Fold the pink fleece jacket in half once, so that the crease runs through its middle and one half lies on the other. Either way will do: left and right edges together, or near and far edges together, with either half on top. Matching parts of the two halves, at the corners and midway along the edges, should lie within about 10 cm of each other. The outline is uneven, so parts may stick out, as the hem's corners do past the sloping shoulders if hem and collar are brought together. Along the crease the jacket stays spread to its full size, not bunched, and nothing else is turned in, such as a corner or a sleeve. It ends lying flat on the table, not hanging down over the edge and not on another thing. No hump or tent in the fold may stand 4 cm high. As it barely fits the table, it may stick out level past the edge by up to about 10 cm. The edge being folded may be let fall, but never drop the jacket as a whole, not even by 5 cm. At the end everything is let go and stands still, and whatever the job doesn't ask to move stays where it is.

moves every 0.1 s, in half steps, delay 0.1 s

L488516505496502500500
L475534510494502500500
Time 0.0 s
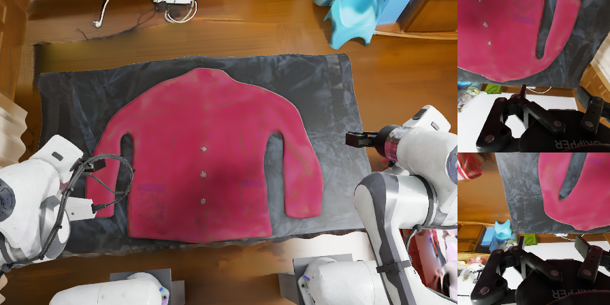C572 R588705331495587549400497494088e585662180 L408709315499589546401504490088e432662169

L454562520488506501494
L436582529484508503494
L415610539480510504488
L402630546475512506493
L396648550471514506488
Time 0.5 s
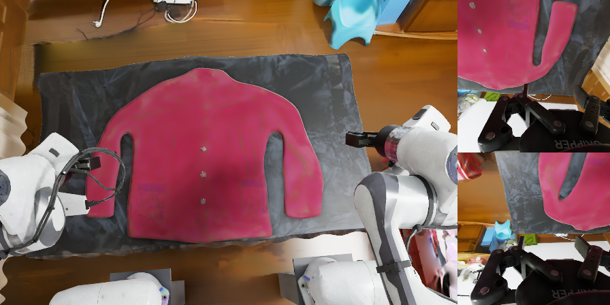C572 R588705331495587549400497494088e585662180 L399724318501593538400504492077e429653180

L394656550469514506493
L398660550467514507488
L402660552467516507493
L412664551467516507488
L418668550467516507494
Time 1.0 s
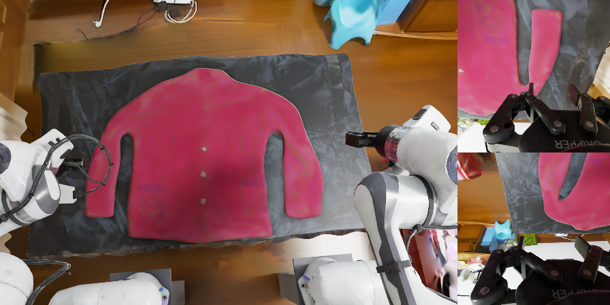C572 R588705331495587549400497494088e585662180 L383753324502598520400502499064e422639211

L432660547469516506489
L441652541473514506495
L453636536478514504492
L462620529482512505500
L470600524488508503500
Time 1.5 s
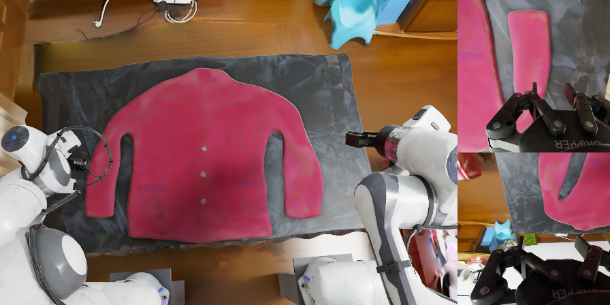C572 R588705331495587549400497494088e585662180 L375778327501600504400501505052e419638245

L478584520494506504500
L486566519
L491552515
L491538511
L489530509
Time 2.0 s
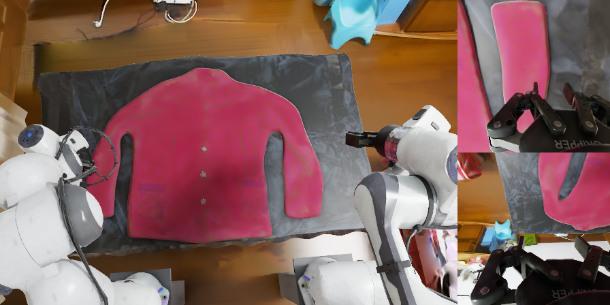C572 R588705331495587549400497494088e585662180 L373793329500600499400500507050e420644264

L489516509
L489508509
L491502509
L493500510
L493502508
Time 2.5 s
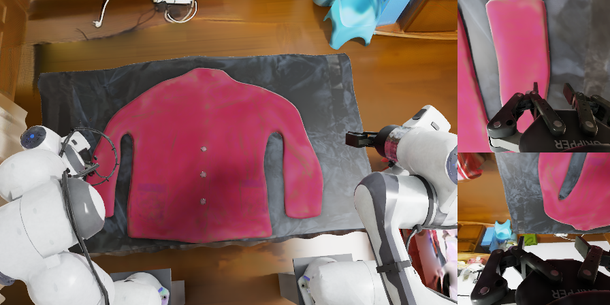C572 R588705331495587549400497494088e585662180 L372796329499600499400500507050e420646267

L493502508
L494502506
L496502504
hold
hold
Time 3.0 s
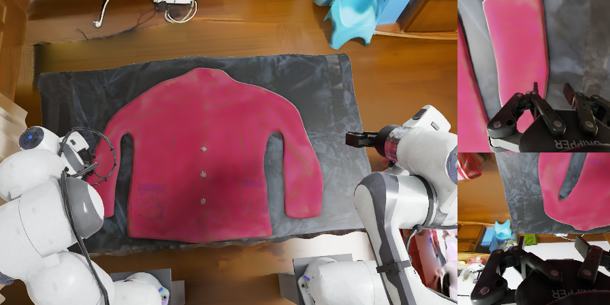C572 R588705331495587549400497494088e585662180 L371796330500600500400500508050e419646267

hold
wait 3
L502512500
L504522502
L504530502
L502532500
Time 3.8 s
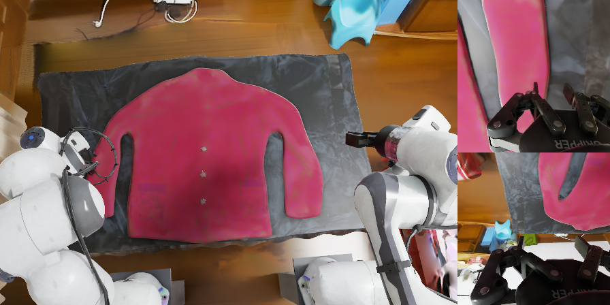C572 R588705331495587549400497494088e585662180 L372798331500600500400500508050e419647268

L500526500
L498522502
L498518502
L498518502
L498518502
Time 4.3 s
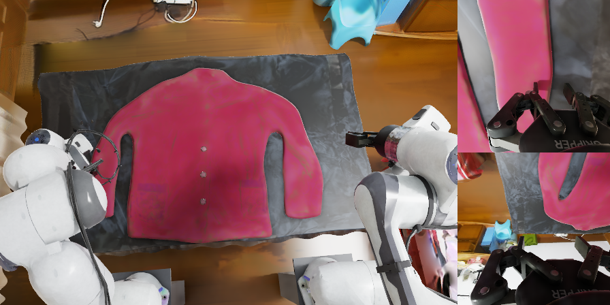C572 R588705331495587549400497494088e585662180 L372802331500600500400500508050e419649272

L498512500
L498508500
hold
hold
L498500500500500500460
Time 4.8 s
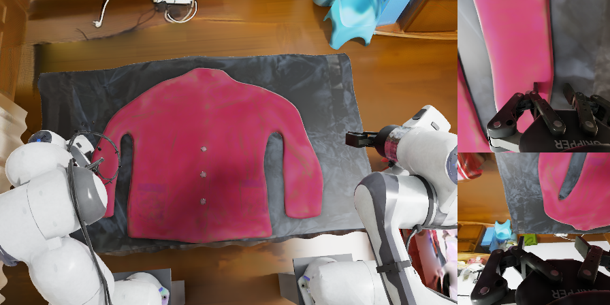C572 R588705331495587549400497494088e585662180 L372804331500600500400500508050e418650274

L498500500500500500460
L500500500500500500460
L498502498500500500466
L496504494498500500482
L494504494498500500489
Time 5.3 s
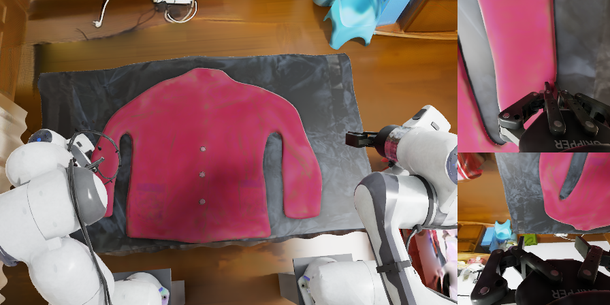C572 R588705331495587549400497494088e585662180 L373804332500600500400500509010e418650274

L494504494498500500491
L496504494498500500491
L496504494498500500491
L498504494
L498504496
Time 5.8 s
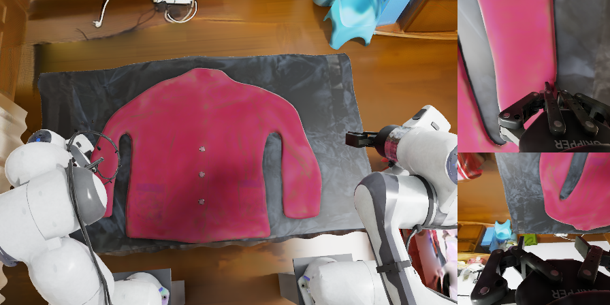C572 R588705331495587549400497494088e585662180 L372804331500600500400500509009e418650274

L498502496
L500502496
L500502496
L500502496
L500502496
L500502496
L500502496
L500502496
L500502496
L502486496
L502472496
L510440495
L518412495
L542370501
L566336505506498498491
L592314501508498497491
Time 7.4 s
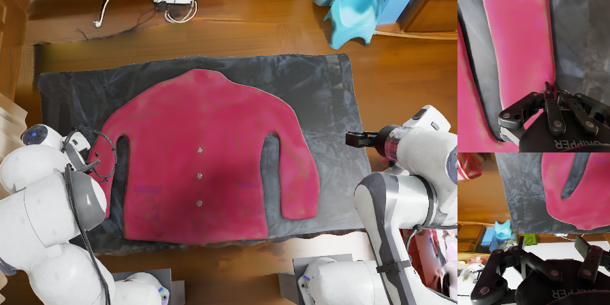C572 R588705331495587549400497494088e585662180 L370797330498600496400498509009e419647268

L617302497511498493491
L635302493511498493491
L645306487511500493491
L650314486510500495491
L648320485510500497491
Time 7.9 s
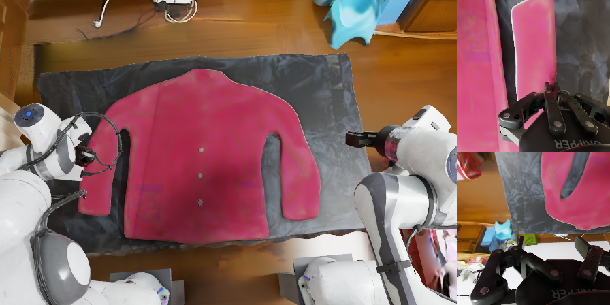C572 R588705331495587549400497494088e585662180 L387764330499600495400500509009e420637237

R508500501 L640326485510500499491
R518500501 L631328486510500501491
R534500503 L627326486510500501491
R550500504 L625326488510500503491
R572498506 L631328488508498501491
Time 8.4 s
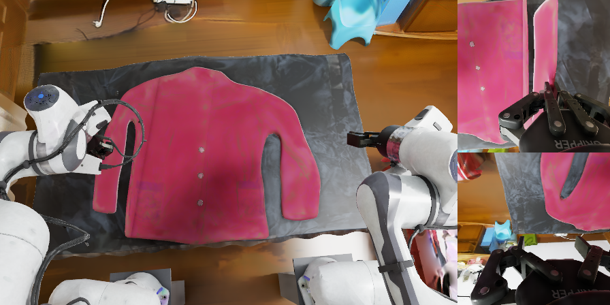C572 R590705331493587549400496494088e586662181 L410737328500600496400500509009e421637216

R588498509 L639332487508498499491
R601496512 L650340486508498497491
R611494517 L658346486508498497491
R615494517 L666358485508498497491
R617494519498500494500 L672366481508498497491
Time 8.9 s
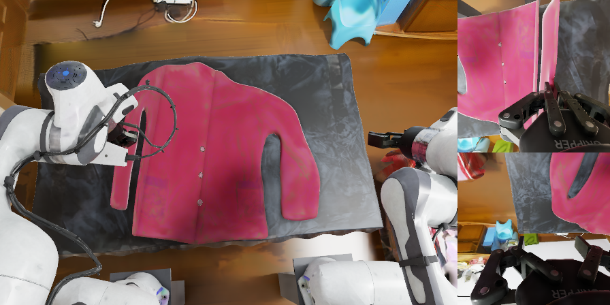C572 R603705332492586550400495494088e587661182 L431715326498600497400499509009e422638209

R615496517498500494500 L680382480506498496491
R611496517496500494500 L686396480506498494491
R599496516496500494500 L694416481506498494491
R589496513496502494500 L698434483504498494491
R573496512496500494500 L704456484502496496491
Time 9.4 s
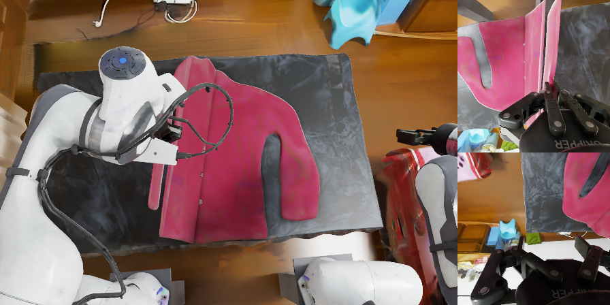C572 R620705333492586550400494494088e589657186 L460699323498600499401498510009e425638211

R563496511499500492500 L706474484
R550496508499500492500 L704502486
R542496507498500494500 L698526485
R530496506498500494500 L686556486502498494491
R524496506498500494500 L676574488503498492491
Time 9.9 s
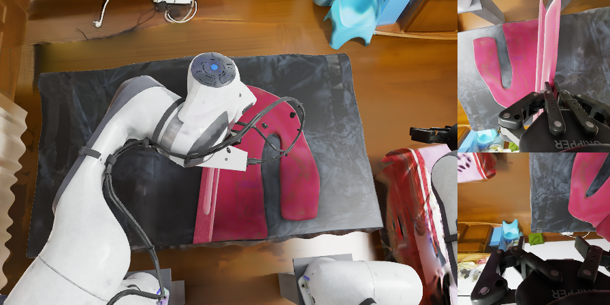C572 R628705334493586550400495495088e590654190 L497703320497600498401497510009e432636222

R520496506498500494500 L656588486503496492491
R518496505498498494500 L639594487505496492491
R518496503498498494500 L621598487505496492491
R518496503498498494500 L609600487506496494491
R514498503 L601592486506496494491
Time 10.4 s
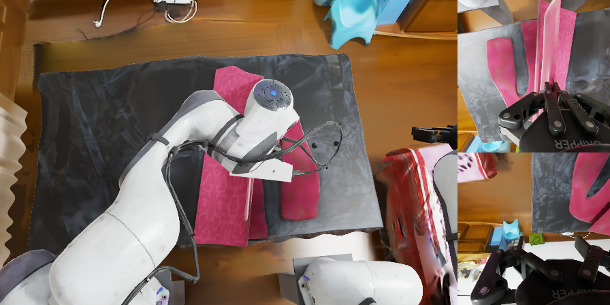C572 R629705334494587550400496494088e590653191 L520726319499600496401499510009e440637236

R510498503 L598586484508496497491
R506500502 L602576484508496499491
L608568484510496499491
L622556483510498497491
L636544485508498495491
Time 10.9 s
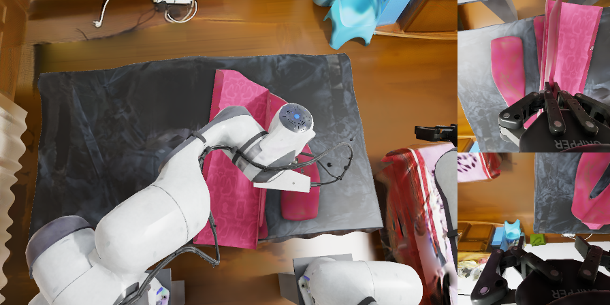C572 R631705335495587549400497494088e590653192 L532745318498600496400498509009e447640247

L648532485508498495491
L653530490508500495491
L653546490506500494491
L653560492504500494491
L643578495504500494491
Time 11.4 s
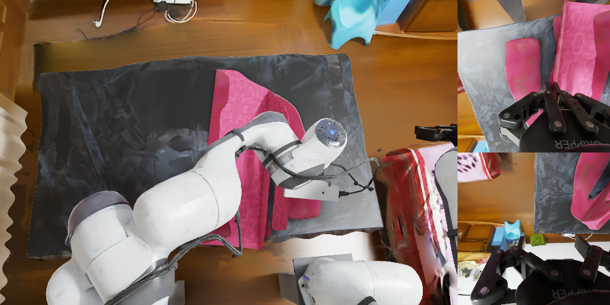C572 R631705335495587549400498494088e590652192 L552753315498600498400498508009e457647257

L633592496
L615604497
L596612498
L578614498
L568608499
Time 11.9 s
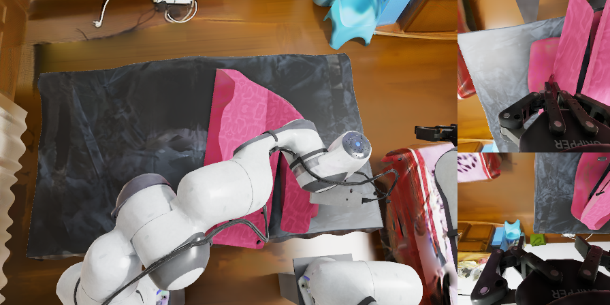C572 R631705335495587549400498494088e590652192 L571770313500600497400500509009e470660268

L562586499506498498491
L558566499508496499491
L552546498508496497491
L546536498508496497491
L542524499508496495491
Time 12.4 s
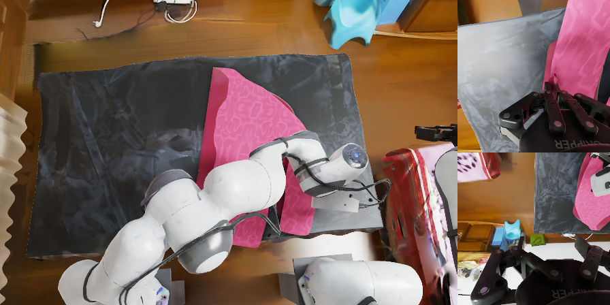C572 R631705335495587549400498494088e590652192 L576792313498600496401498510009e480673274

L540516499510496495491
L538504499510496495491
L538496497510496495491
L538486497510496495491
L538484497510496495491
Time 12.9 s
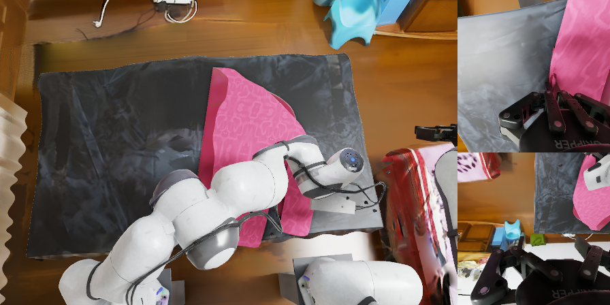C572 R631705335495587549400498494088e590652192 L577801313497600496401498510009e483678275

L538482497508498495491
L538482497509498493491
L538480497509498493491
L538480497509498493491
L538478497509498493491
L538478497509498493491
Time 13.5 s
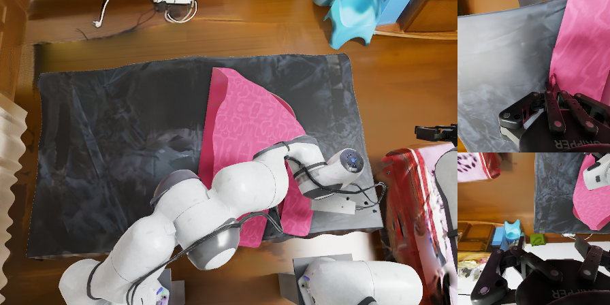C572 R631705335495587549400498494088e590653192 L577801314497600496401497510009e483678275

L537480495508498495491
L529482492506498496491
L519486493
L506490496
L498494502
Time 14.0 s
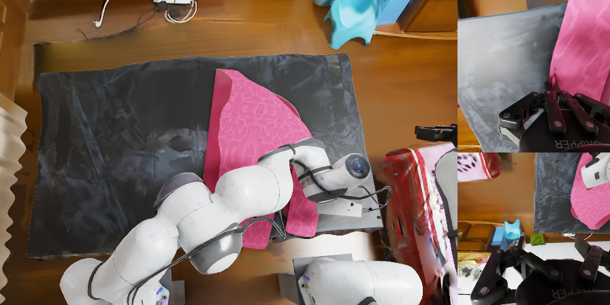C572 R631705335495587549400497494088e590653192 L582799313500600500400500509009e485678274

L492496505
L492498505
L492498503
L492498503
L492498503
L492498501
L492498501
L494498500
